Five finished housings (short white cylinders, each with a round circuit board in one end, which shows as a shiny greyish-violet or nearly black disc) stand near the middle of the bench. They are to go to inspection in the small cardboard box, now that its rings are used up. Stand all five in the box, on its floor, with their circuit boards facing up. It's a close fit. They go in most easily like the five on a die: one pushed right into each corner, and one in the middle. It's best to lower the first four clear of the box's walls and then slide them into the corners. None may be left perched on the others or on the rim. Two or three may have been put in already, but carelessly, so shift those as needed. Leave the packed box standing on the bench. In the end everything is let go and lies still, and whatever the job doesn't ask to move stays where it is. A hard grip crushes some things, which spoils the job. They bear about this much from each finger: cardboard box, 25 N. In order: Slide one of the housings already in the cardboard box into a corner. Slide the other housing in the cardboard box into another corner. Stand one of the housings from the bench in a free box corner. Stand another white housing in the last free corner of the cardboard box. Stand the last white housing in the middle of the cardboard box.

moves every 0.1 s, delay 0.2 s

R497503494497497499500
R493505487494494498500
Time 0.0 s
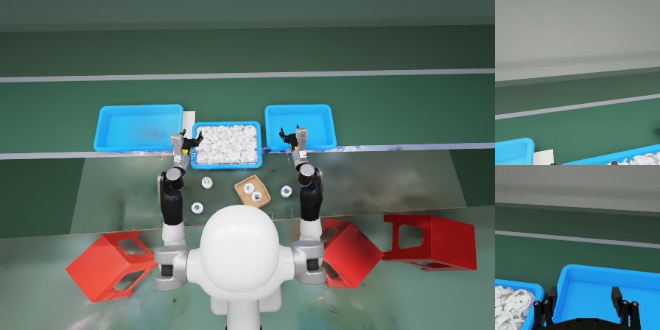C571 R554754383484525596599499516070e576780254 L439754377513527595599501486069e423779250

R489507477489490496500
R485511469485487495500
R484509464484485493500
R483510462483484491500
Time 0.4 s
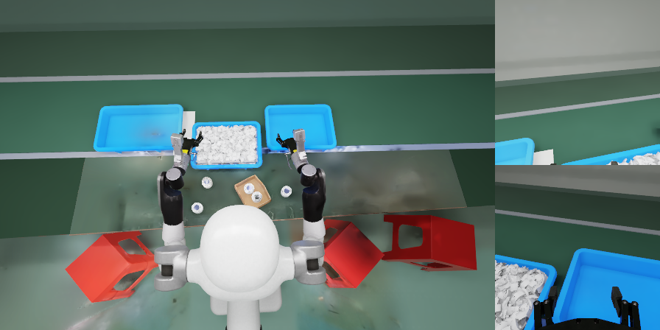C571 R549758376474538589596500528070e582778255 L439754377513527595599501486069e423779250

R484514459482482486500e588426517
R484518454480480484500e577415521
R485519451480480482500e562410524
R490518454482481481500e541412527
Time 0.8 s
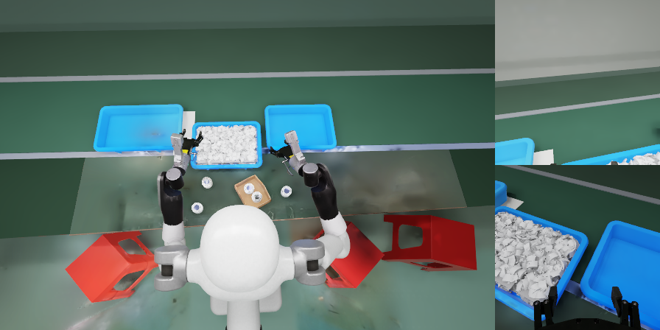C571 R538762362459558570587502549070e603762259 L439754377513527595599501486069e423779250

R493512464487484482500
R488508467488484484500
R485507467489483483500e494429535
R484507465489482482500e484425538
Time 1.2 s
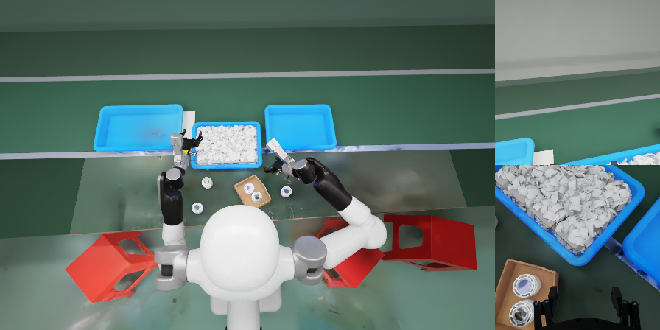C571 R530771342460583539571501570070e617732269 L439754377513527595599501486069e423779250

R482510460489480479500e471422541
R482511458490479477500e457421543
R483516460492480476500e446432542
R484519468496482479500
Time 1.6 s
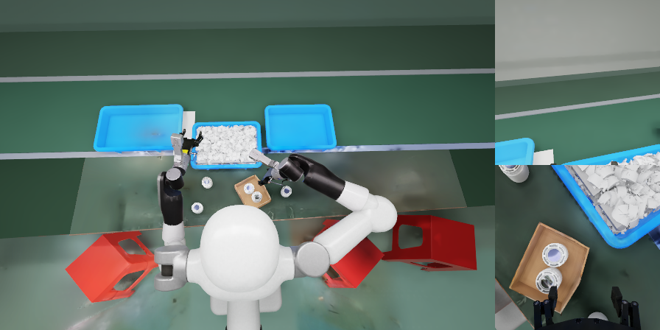C571 R522777326471595514553503585070e611710283 L439754377513527595599501486069e423779250

R485529473496485484500
R488537476496488487500e448487525
R494535485497494492500e462490516
R499526495500497496500
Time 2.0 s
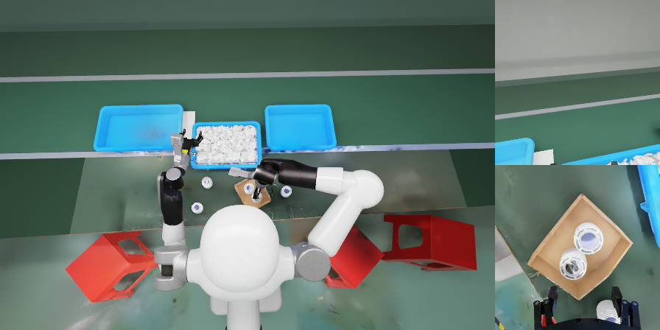C571 R516787313495600501533500595070e593694297 L439754377513527595599501486069e423779250

R500513500
R500505498e495498501
Re497495500
hold
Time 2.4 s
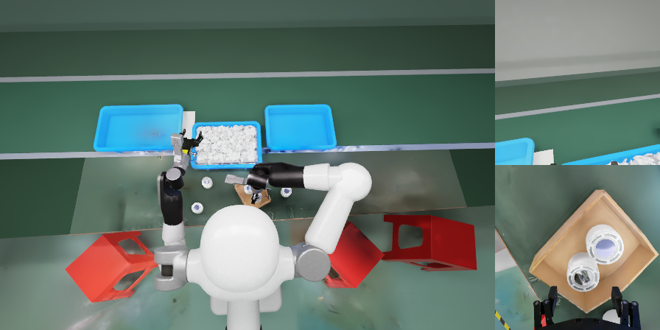C571 R514796310500600500529500596070e584693301 L439754377513527595599501486069e423779250

hold
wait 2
R499510501
R499521501
R501527499
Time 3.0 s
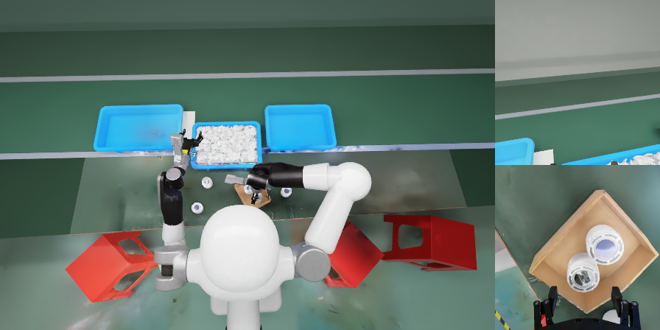C571 R514796311500600500528500596070e583693302 L439754377513527595599501486069e423779250

R501526498e484499505
R500523499e482495504
R502518502
R501511501500500499460
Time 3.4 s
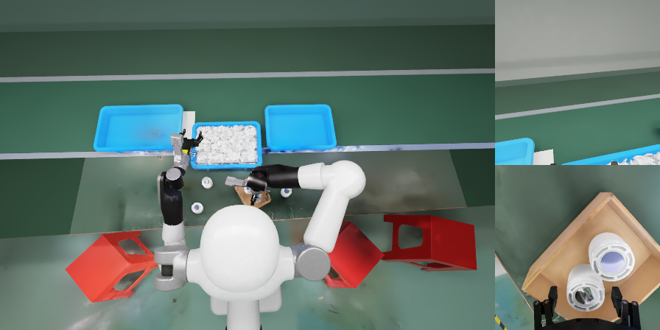C571 R514806310499600500529501596070e580695304 L439754377513527595599501486069e423779250

R501505499500500500460
R501501500500500500460
R501501500500500500460e498497500
R501501500500500500460
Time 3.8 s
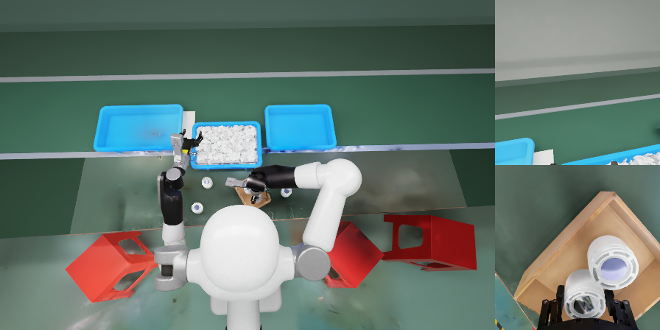C571 R514809311500600500528500596052e577695305 L439754377513527595599501486069e423779250

R501501500500500500460
hold
hold
R507499500
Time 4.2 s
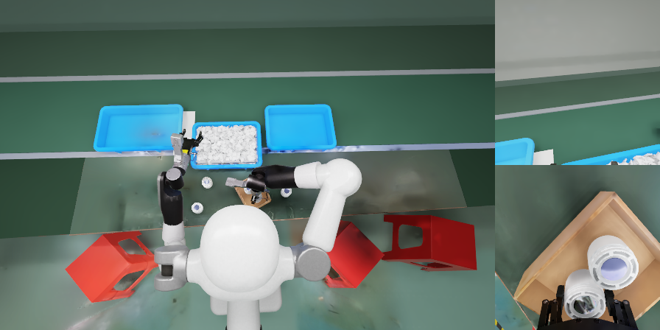C571 R514809311500600500528500596052e577695304 L439754377513527595599501486069e423779250

R514497499
R521498498
R521498498
R516499498
R510500499
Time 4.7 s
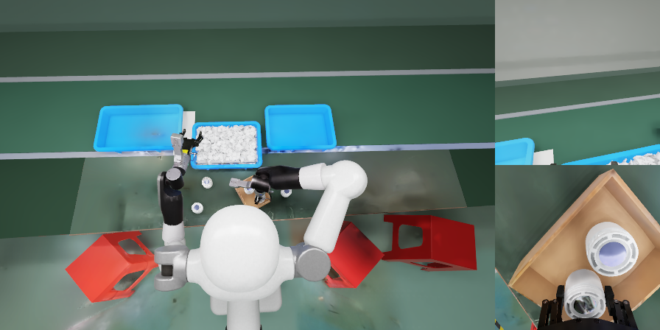C571 R520809310500600500528500596052e581694303 L439754377513527595599501486069e423779250

R504500499500500500514
R501501499500500500505
hold
hold
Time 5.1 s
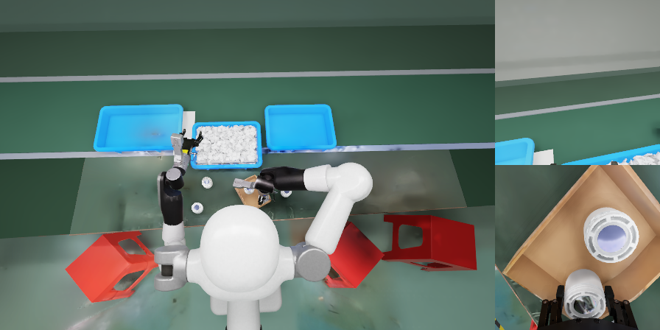C571 R523809310500600500528500596055e584694301 L439754377513527595599501486069e423779250

hold
hold
R499491499
R499482500
R496471503500495500500
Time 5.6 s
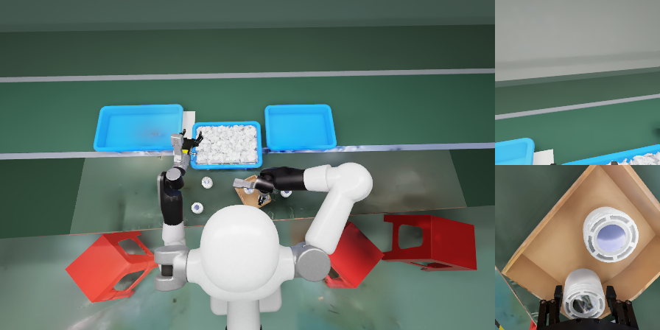C571 R523809309500600500528500596057e584693301 L439754377513527595599501486069e423779250

R494465504501490500500
R489474508501479501513
R485486510501469501512
R484494509501466500509e474481501
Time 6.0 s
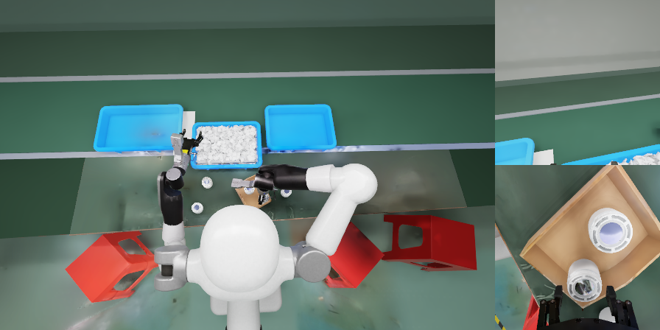C571 R522799310500600499516501599058e584688299 L439754377513527595599501486069e423779250

R484497509501464500500e471481501
R486498510501464499500
R485499510501465499500
R485499511501464499500e483499504
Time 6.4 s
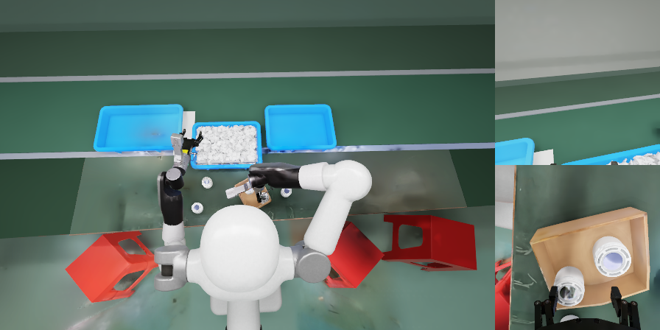C571 R515797313499600499466500594068e577682300 L439754377513527595599501486069e423779250

R485499510501464499500e488506505
R483502507500468500500
R485504506500470500500
R490507505500479500500
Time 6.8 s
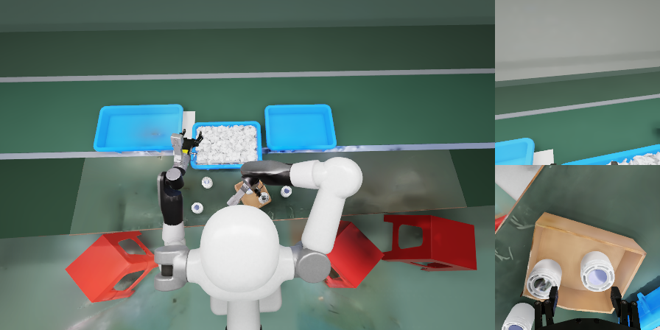C571 R509796316500600500423500564068e570681301 L439754377513527595599501486069e423779250

R495510504500488500500e500516508
R498507502500495500500e504515506
R497503499
R498500501
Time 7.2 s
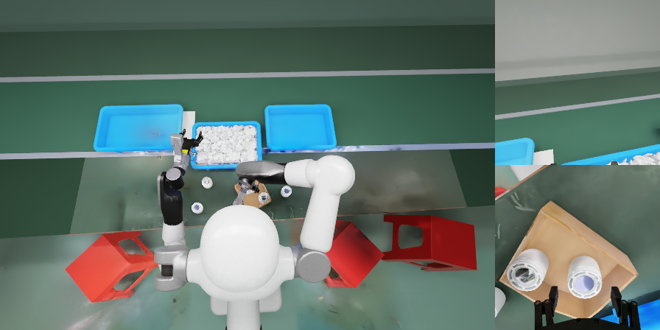C571 R506799318501600500409500541068e566684303 L439754377513527595599501486069e423779250

R499499502
R499499501
R499499501
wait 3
R500506501
R500513500
R501518499
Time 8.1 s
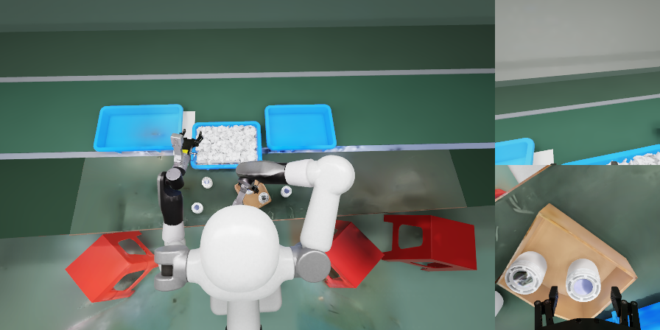C571 R505800318500600500409500541068e567686304 L439754377513527595599501486069e423779250

R501518498e502520507
R501517498e504521507
R499516497
R500510499500500500460
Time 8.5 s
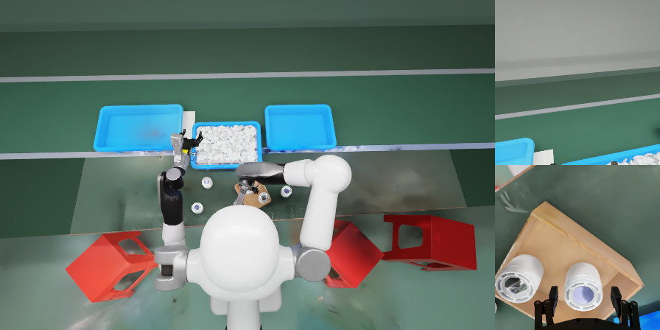C571 R505806319500600501409500541068e566690306 L439754377513527595599501486069e423779250

R500504499500500500460
R500502499500499500460e504506501
R500501498500499500460e504506501
R500501498499500500460
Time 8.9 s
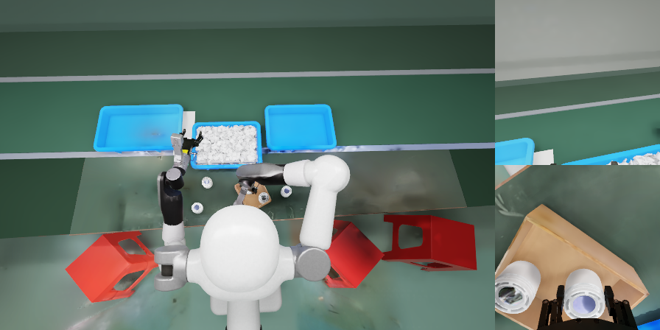C571 R505809319500600500409500541051e567694307 L439754377513527595599501486069e423779250

R500501498500500500460
R500501498
R500501498
hold
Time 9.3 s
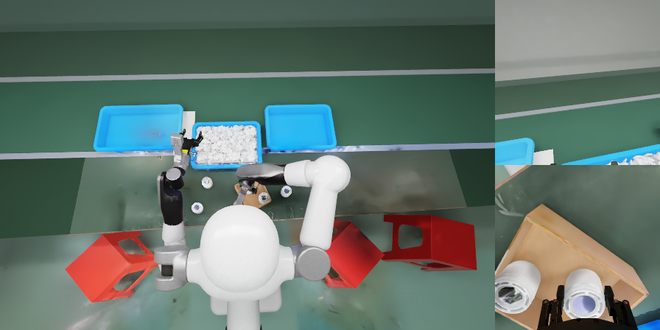C571 R505809319500600500409500541051e568695307 L439754377513527595599501486069e423779250

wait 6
R503499502
R505497506499498500490
R510498514500495499490
R513498522501494499490
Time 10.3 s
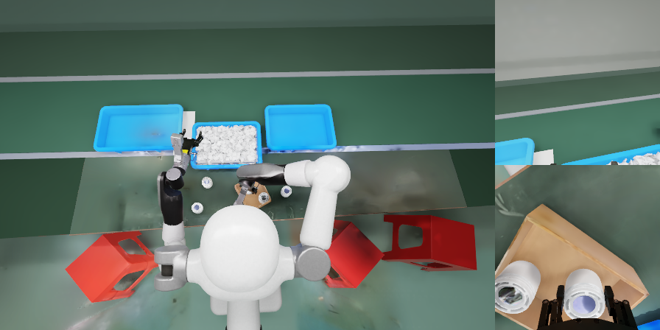C571 R505809319500600500409500540051e568695307 L439754377513527595599501486069e423779250

R512499520501496500490e514509500
R510499517501497500490e515511500
R505501509
R504501507
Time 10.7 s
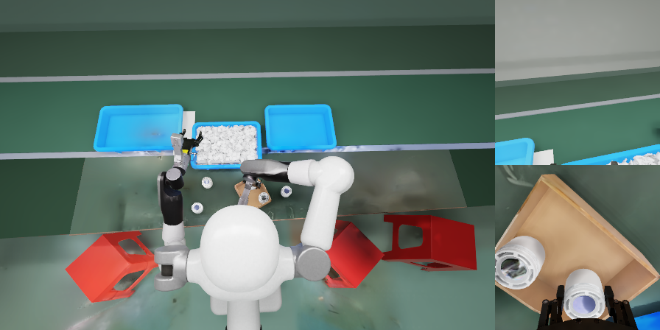C571 R510808325500600500406500533051e571695306 L439754377513527595599501486069e423779250

R502500504500500500514
R502501503500500500505
R501501503e505507501
R501500502e505507500
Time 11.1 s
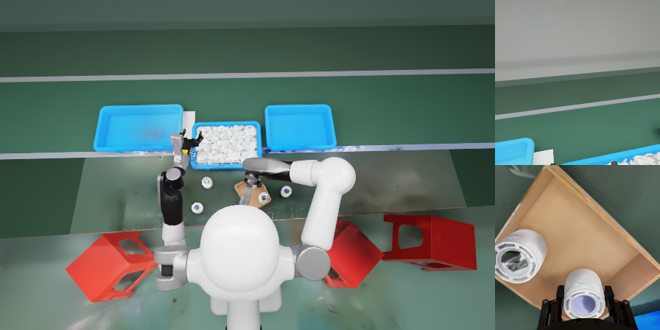C571 R511809327500600500405500532055e573697306 L439754377513527595599501486069e423779250

hold
hold
hold
hold
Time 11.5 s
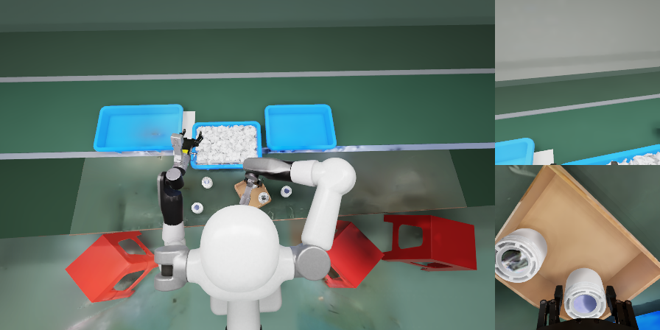C571 R511809327500600500405500533056e574698306 L439754377513527595599501486069e423779250

hold
hold
hold
R500491500
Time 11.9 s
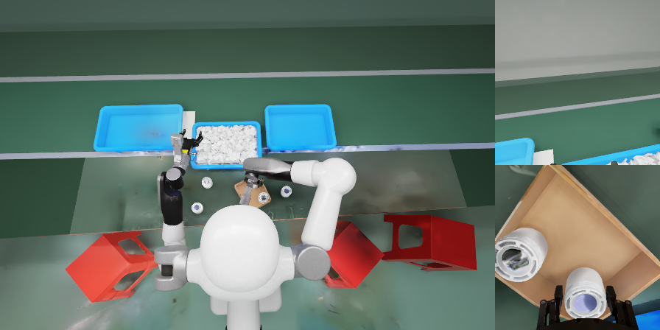C571 R511809327500600500405500533056e574698306 L439754377513527595599501486069e423779250

R500482499
R506469499
R514462498
R537470497501499500513
R556483495501498500513
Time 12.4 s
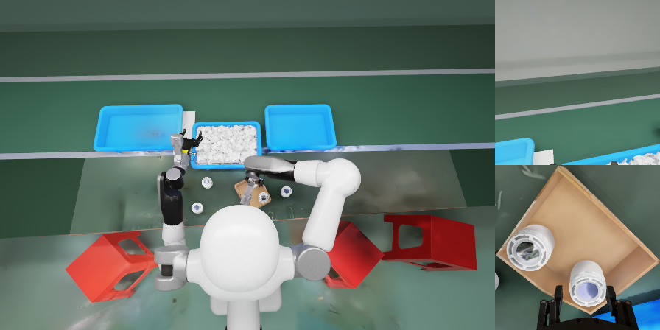C571 R513801326500600499405501533056e578694304 L439754377513527595599501486069e423779250

R569494493499499500509
R570498492499499500500
R565504492e558518460
R559508492500499501500e553527460
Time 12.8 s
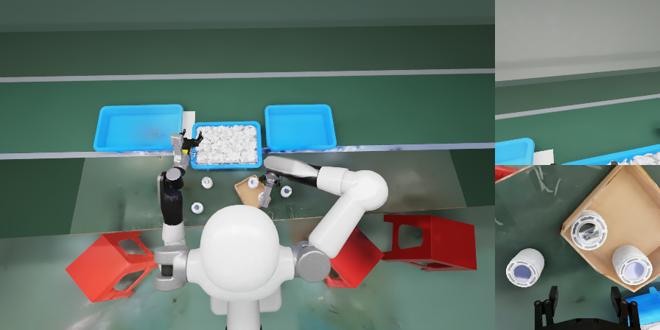C571 R535795324501600500404500529068e596690293 L439754377513527595599501486069e423779250

R538515492
R522518493
R508512495
R503505496e503507499
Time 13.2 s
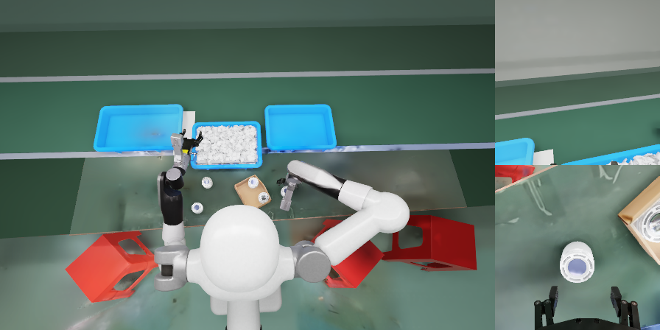C571 R555798322500600501404500528068e613697280 L439754377513527595599501486069e423779250

R501501498e502506499
hold
hold
hold
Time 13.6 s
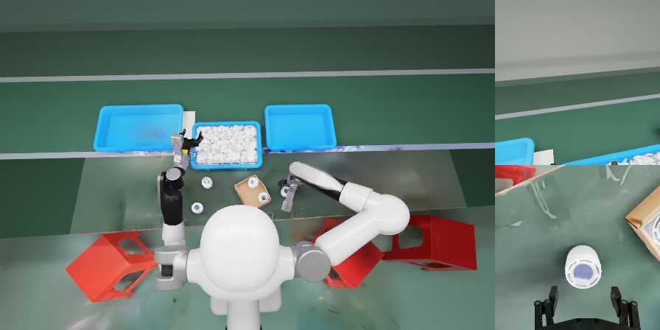C571 R556800321500600501404500528068e614699279 L439754377513527595599501486069e423779250

hold
R500507500
R500514500
R501518499
R501518499e500514504
R501516499e501516503
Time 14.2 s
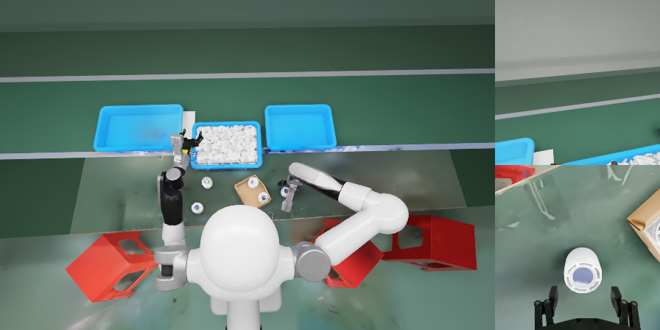C571 R556804321499600501404499528068e613700279 L439754377513527595599501486069e423779250

R500515499
R500509499499501500460
R500504500500500500460
R500501501500500500460
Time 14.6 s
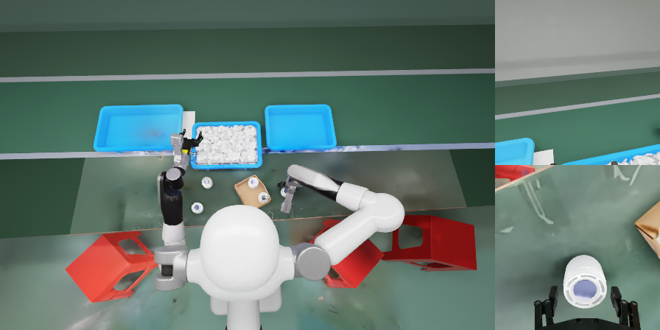C571 R557809320500600500404500528063e613704281 L439754377513527595599501486069e423779250

R500501501500500500460
R500501501500500500460
R500501501500500500460
hold
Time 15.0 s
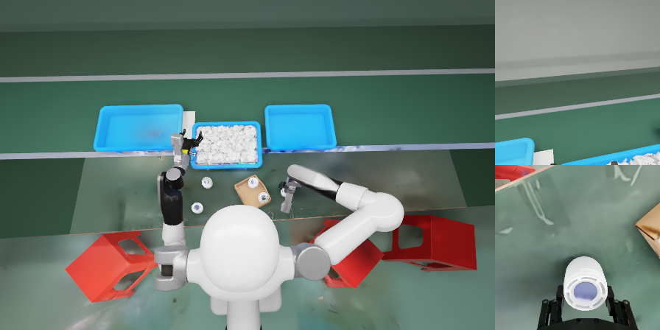C571 R556810320500600500404500528052e613705281 L439754377513527595599501486069e423779250

R499490500
R498479500
R488463498
R480454496
R461459490
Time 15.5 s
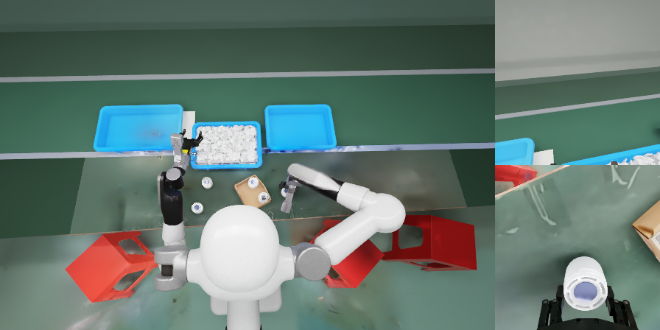C571 R556805319500600498404501528052e613703281 L439754377513527595599501486069e423779250

R447468484
R438482477
R435492476e449479537
R438501475e444482536
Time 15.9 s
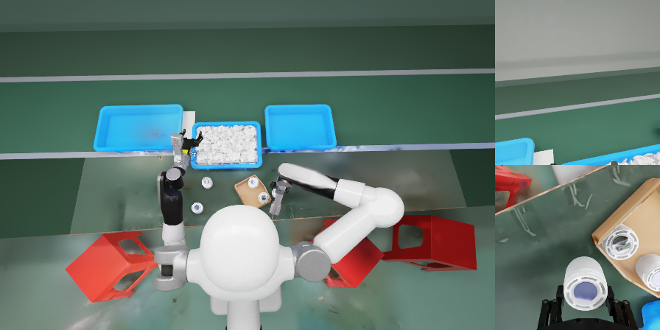C571 R540791315500600499405500530052e607697285 L439754377513527595599501486069e423779250

R445503478501497499490
R460507484
R474511489
R489508495e483498506
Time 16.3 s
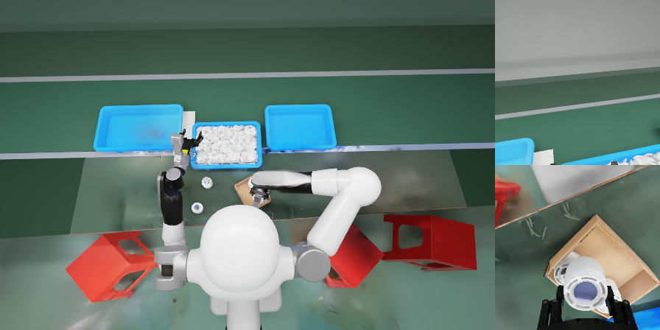C571 R516791307500600500404500529052e589692298 L439754377513527595599501486069e423779250

R496502498e491495502
R501499502
hold
hold
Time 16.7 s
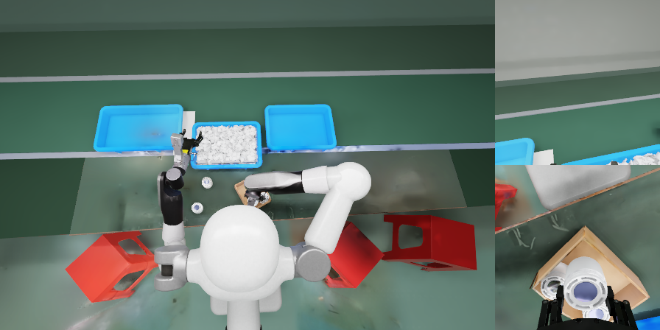C571 R512794305500600500404500528052e583692301 L439754377513527595599501486069e423779250

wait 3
R499507500
R499514500
R500520498
R500522497
R500522496e490508506
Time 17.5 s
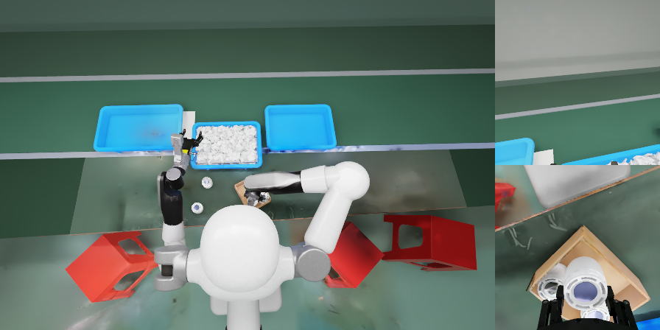C571 R511797305499600500404499528052e582693302 L439754377513527595599501486069e423779250

R500522495e490509506
R500517495
R501513495
R500511496
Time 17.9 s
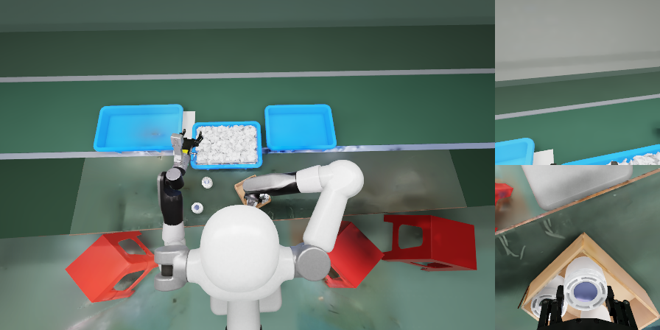C571 R511805304499600500404499528052e579696304 L439754377513527595599501486069e423779250

R501511496
R500507497500501499514
R501504498500501499505
R500502499
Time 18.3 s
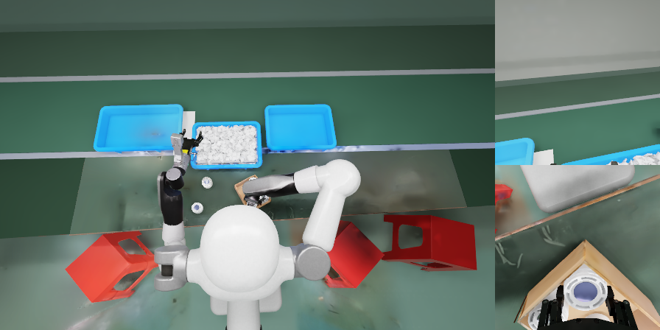C571 R511809303500600500404500528052e577698305 L439754377513527595599501486069e423779250

hold
hold
hold
hold
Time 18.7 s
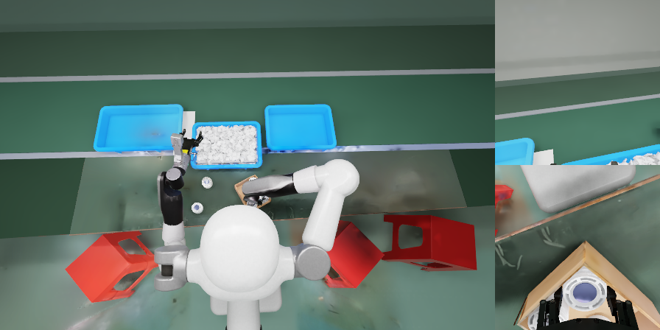C571 R511809303500600500404500528057e577699305 L439754377513527595599501486069e423779250

hold
R500493500
R500486500
R500478500
R500473501
R499480503500497501500
R498489505501495501500
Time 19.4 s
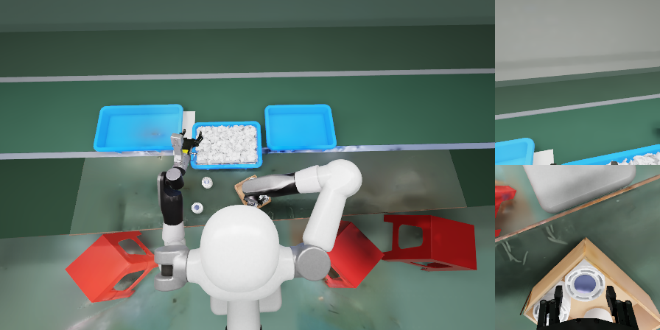C571 R511804302501600499404501529056e578696304 L439754377513527595599501486069e423779250

R499495504
R499497503
R499498501
hold
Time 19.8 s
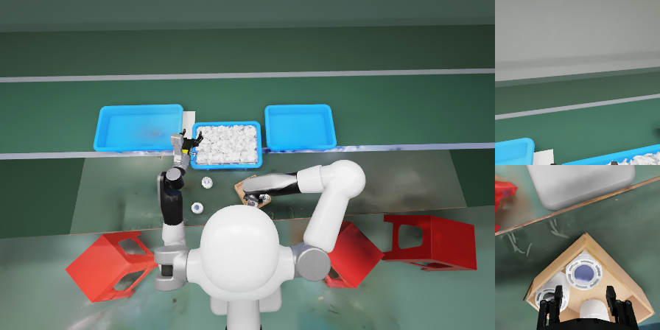C571 R511800303501600500403501525056e579694303 L439754377513527595599501486069e423779250

hold
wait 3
R501507500
R501514499
R502516498
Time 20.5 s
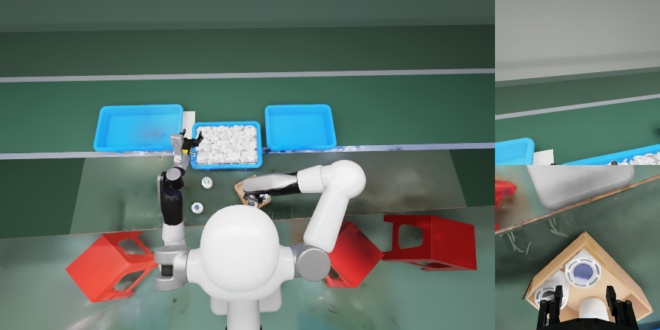C571 R511800304500600501403500524056e579694303 L439754377513527595599501486069e423779250

R502513499
R501512500
R501512499
R501512499
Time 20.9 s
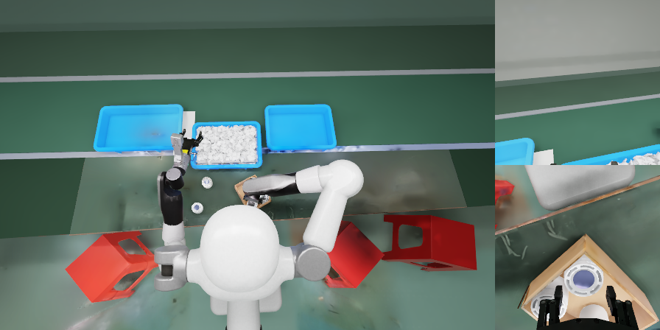C571 R511804303500600501403500524056e578696304 L439754377513527595599501486069e423779250

R501512499
R501509499499501500460
R501505499499501500460
R501503500500500500460
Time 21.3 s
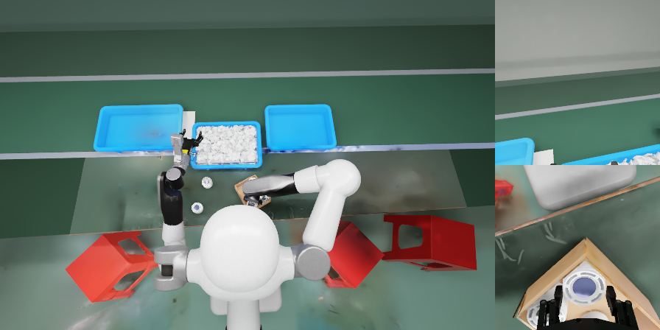C571 R511808303500600500403500524054e577698305 L439754377513527595599501486069e423779250

R501503500500500500460
R501502500500500500460
R501502500
R501503500
